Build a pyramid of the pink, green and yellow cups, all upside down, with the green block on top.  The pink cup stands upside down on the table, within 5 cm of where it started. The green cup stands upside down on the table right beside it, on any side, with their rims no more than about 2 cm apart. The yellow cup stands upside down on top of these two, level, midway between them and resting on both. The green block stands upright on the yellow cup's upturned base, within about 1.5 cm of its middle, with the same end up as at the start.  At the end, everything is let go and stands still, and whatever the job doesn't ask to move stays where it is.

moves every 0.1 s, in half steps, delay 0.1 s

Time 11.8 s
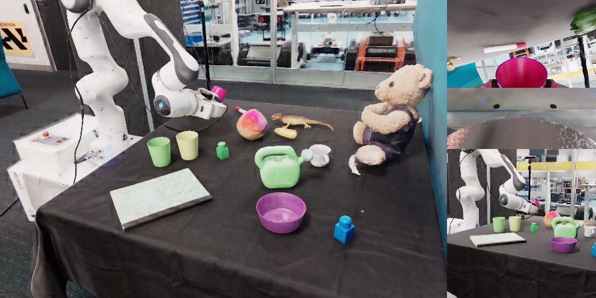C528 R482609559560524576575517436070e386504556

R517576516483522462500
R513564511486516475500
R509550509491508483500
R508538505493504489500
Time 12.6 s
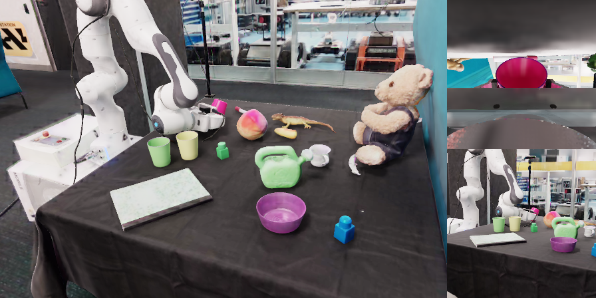C528 R482622561569519569570503429070e398507553

R506524495497502494500
R505522492497502494500
R501522488496504496500
R499526486494504495500
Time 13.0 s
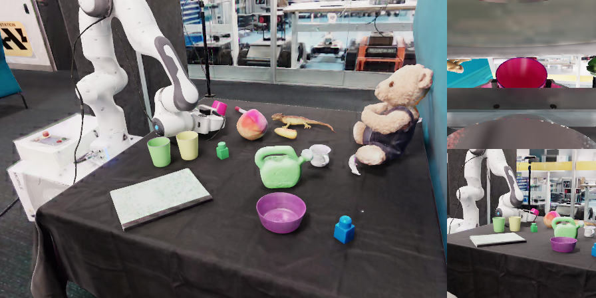C528 R482623561569518570571503429070e400508552

R495530484494504497500
R494534481492504497500
R494536481492504499500
R495534486492502499500
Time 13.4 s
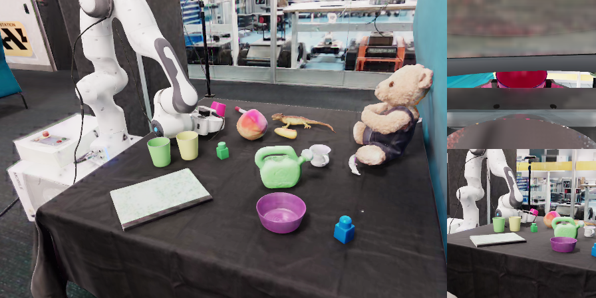C528 R482624559570517569570503429071e401508552

R497530490492502499500
R499526492492500497500
R499522494492500497500
R500520496492500497500
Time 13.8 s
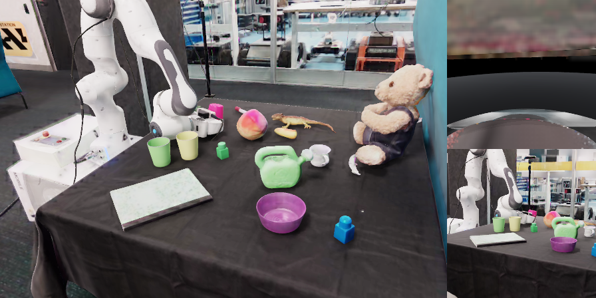C528 R481626558570517569569503428070e402509551

R500518496494500497500
R502516496
R502512498
R504508498
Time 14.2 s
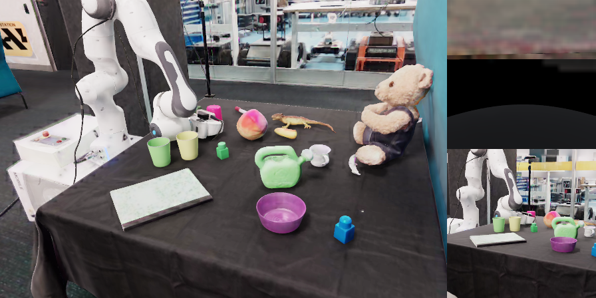C528 R481627558570518569570501428070e403509550

R502506498
R502506498
R502506500
R502506500
R502506500
R502506500
R502506500
R502506500
R502506500
R502506500
R502504500498500502514
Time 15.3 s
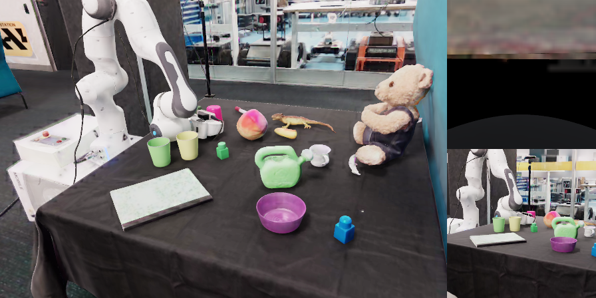C528 R481627558570518569570501428070e404509550

R502502500498500502509
R502498500498500502505
R502490500
R498482496
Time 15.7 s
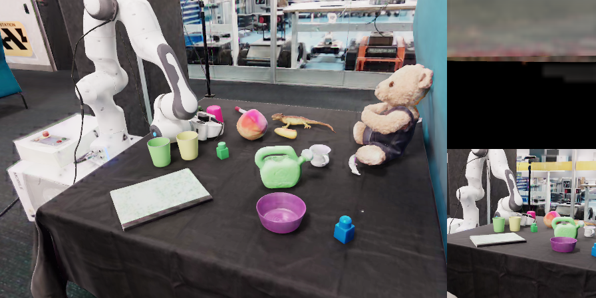C528 R481629558570519569570501428078e405510550

R491476491
R481470482
R470464473
R468428475504502502500
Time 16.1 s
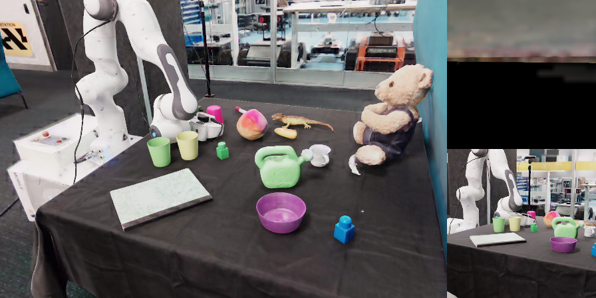C528 R480630556570520568570500428078e403509550

R470390479510504505500
R460354476519508512500
R448332471527512518500
R450364480521510514500
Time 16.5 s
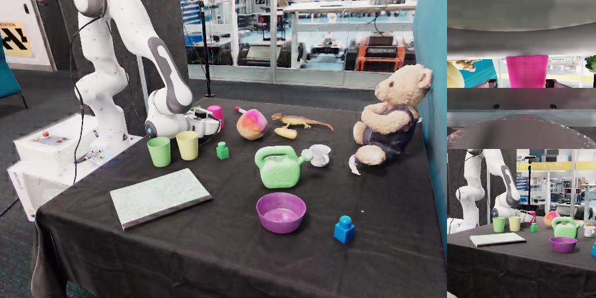C528 R478618550571519568568508427078e393506552

R436370470525512518500
R427376462530514523500
R417382443538516527500
R410382430542518530500
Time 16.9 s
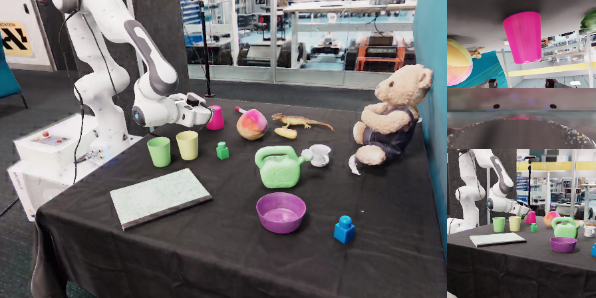C528 R472602541573518566562523425078e375502557

R410402432542516526500
R415418440542512524500
R426438453540510520500
R448456479565512542500
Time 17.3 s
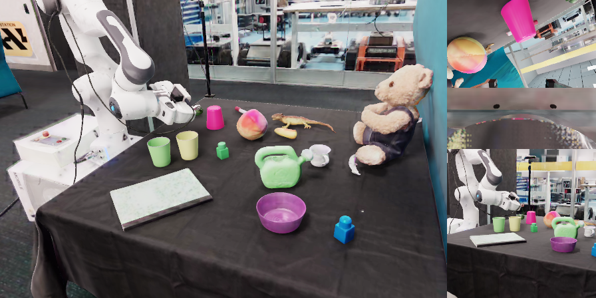C528 R461592528577517561550544425078e363502561

R468468501589514562500
R482474517609516580500
R486476521617516586500
R488476521621518591500
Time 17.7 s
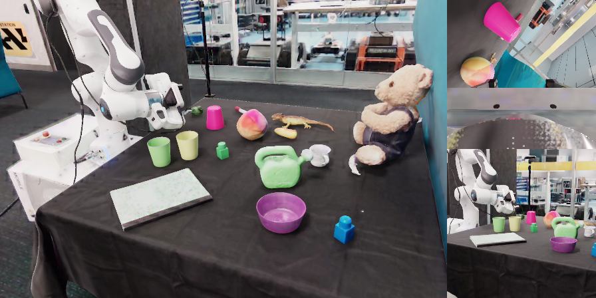C528 R458591525578516561520585452078e361503562

R488476521622518593500
R488476521624520593500
R488478521624520593500
R488478521626522595500
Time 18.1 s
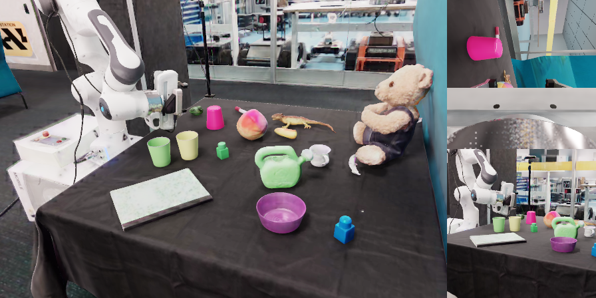C528 R458591525578516561473596509078e362503562

R490478521626522595500
R474478498602518573500
R458478472578514553500
R446478455557510535500
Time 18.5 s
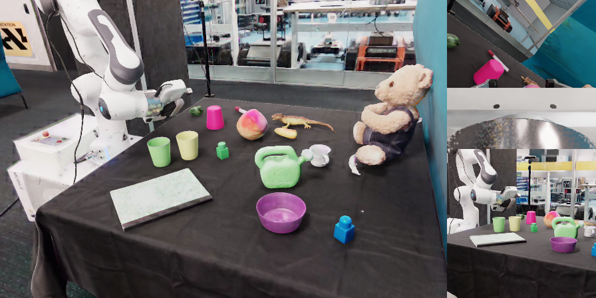C528 R457591523578515561445562555078e362502562

R441486439548508524500
R442496431542506522500
R444504429542506520500
R462502451533502515500
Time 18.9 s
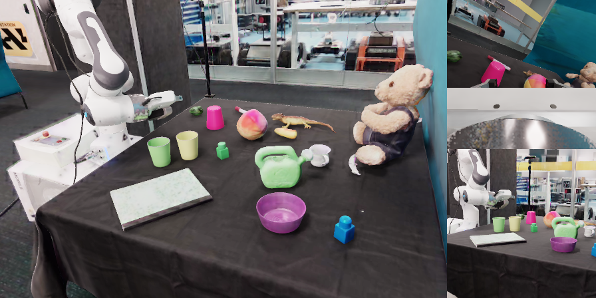C528 R448591512581513557444545570078e364502559

R464504451533500515500
R462504447533498515500
R456504434537500515500
R464500449531500513500
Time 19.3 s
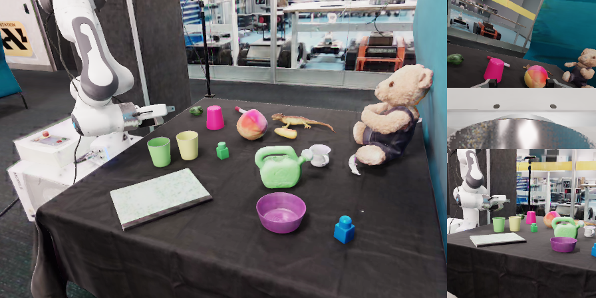C528 R443594503582511556444532576078e370503552

R464502447531500513500
R465504443533498513500
R461504438535498513500
R466502449529498511500
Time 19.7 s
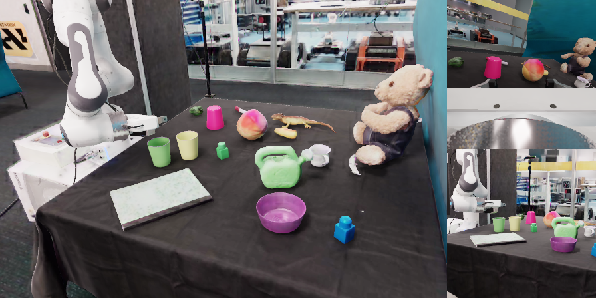C528 R438597494583509555445520581078e377505544

R470504455527496510500
R477502464525496508500
R479498468523496508500
R480496472522496506500
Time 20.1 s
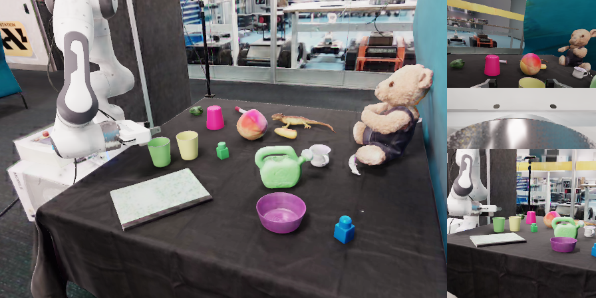C528 R434601487584508554445511583078e383507536

R484490479520496506500
R485486483518496504500
R487484485518496504500
R489482487516498503500
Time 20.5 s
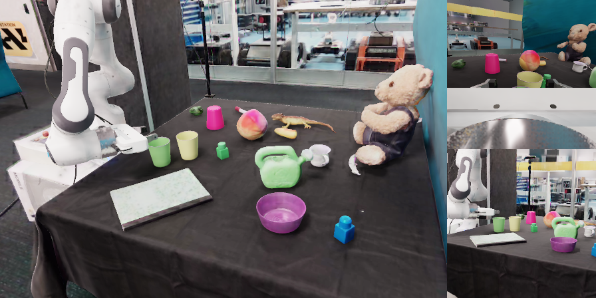C528 R432604483583507555445507583078e386510532

R489482487516498503500
R489480487516498501500
R491476493514498501500
R494474495512498501500
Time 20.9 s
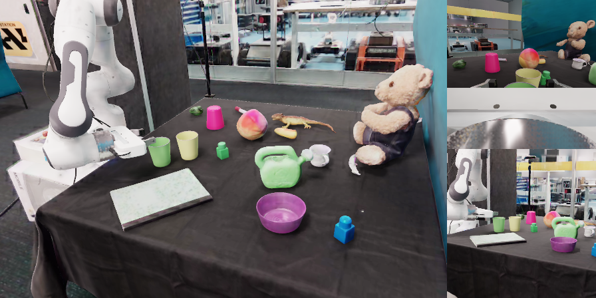C528 R431605481584507555445504583078e388511529

R496472500512498501500
R498470502512498499500
R498470504512498499500
R498470504510498499500
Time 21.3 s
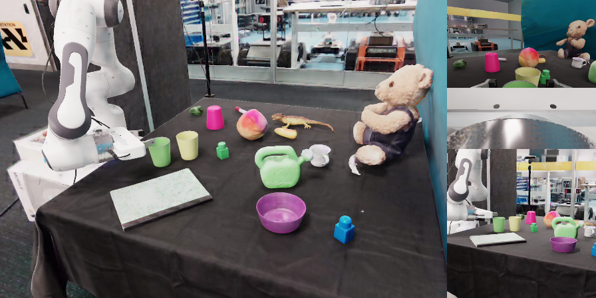C528 R431605481583506555445503583078e388512529

R498474502508498501500
R498480502
R498486504
R497490506
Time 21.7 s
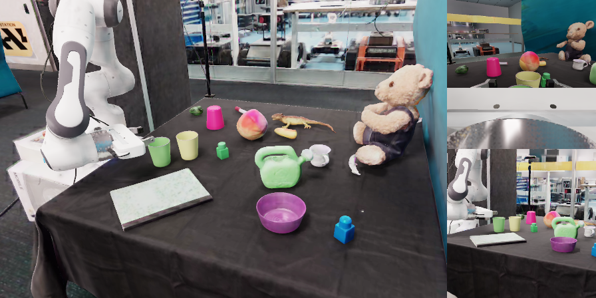C528 R431603481583504556444500583078e388512529

R497494506
R499498506
R500500504
R500502504
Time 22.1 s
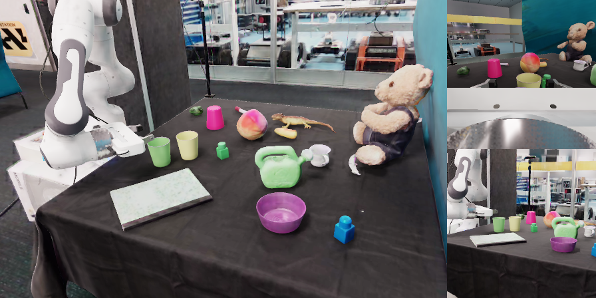C528 R430601481583504556444500583078e387511529

R500504504
R500504504
R500504502
hold
hold
